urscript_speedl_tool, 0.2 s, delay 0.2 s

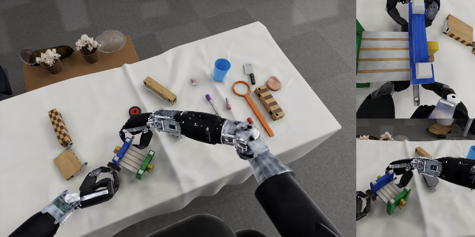R -161 729 268, -51 77 -37, -82 -32 47, 17, tips 27 22 142, 16 61 140, 2 26 75, -14 30 76, -32 34 79. L -205 727 177, 37 34 87, 87 22 -45, 13, tips -15 30 138, -5 67 135, 6 33 70, 22 35 69, 39 39 69. Camera 764, 1 89 45, 100 -1 0

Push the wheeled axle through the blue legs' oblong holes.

speedl(in_tool([-0.003, 0.000, -0.002, 0.00, 0.00, 0.00]), a=5) # right
rq_move(177) # right
set_thumb([0.000, 0.000, 0.000]) # right
set_index([0.000, 0.000, 0.000]) # right
set_middle([0.000, 0.000, 0.000]) # right
set_ring([0.000, 0.000, 0.000]) # right
set_little([0.000, 0.000, 0.000]) # right
speedl(in_tool([0.000, 0.000, 0.000, 0.00, 0.00, 0.00]), a=5) # left
rq_move(255) # left
set_thumb([0.000, 0.000, 0.000]) # left
set_index([0.000, 0.000, 0.000]) # left
set_middle([0.000, 0.000, 0.000]) # left
set_ring([0.000, 0.000, 0.000]) # left
set_little([0.000, 0.000, 0.000]) # left
